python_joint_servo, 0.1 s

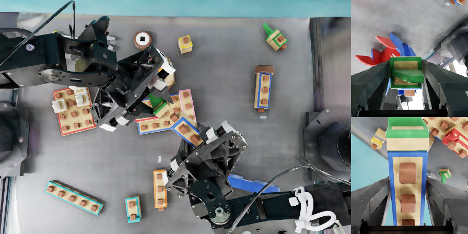R joints 16 9 2 -37 83 -116, 14 -59 218, 59 13 -79, -62 70 -35, 31. L joints 15 -2 8 -19 42 -104, 68 8 250, -14 -53 -84, 62 -71 34, 30. Camera -13 -23 721, 12 0 -99, 2 -100 0
right.servo_j([0.273, 0.151, 0.040, -0.653, 1.451, -2.017])
right.gripper.move(0.031)
left.servo_j([0.263, -0.030, 0.140, -0.326, 0.725, -1.822])
left.gripper.move(0.030)

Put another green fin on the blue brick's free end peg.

right.gripper.move(0.000)
left.servo_j([0.258, -0.033, 0.123, -0.340, 0.714, -1.813])
left.gripper.move(0.000)
